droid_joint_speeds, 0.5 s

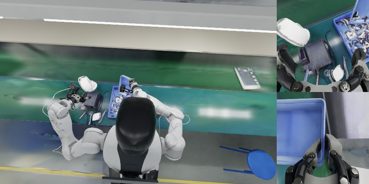R joints -32 -71 26 -105 -95 -14 57, 522 76 261, 82 46 -35, 47 -18 86, 6. L joints 103 -53 -144 -121 10 -32 -79, 355 438 289, 75 -33 -58, -41 -91 0, 120. Camera 16 -23 1234, 37 2 -93, 7 -100 1

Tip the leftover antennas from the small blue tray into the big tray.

[0.00, 0.21, -0.60, -0.17, -1.10, 0.33, -0.41, 1.00, 0.00, 0.00, 0.00, 0.00, 0.00, 0.00, 0.00, 0.00]
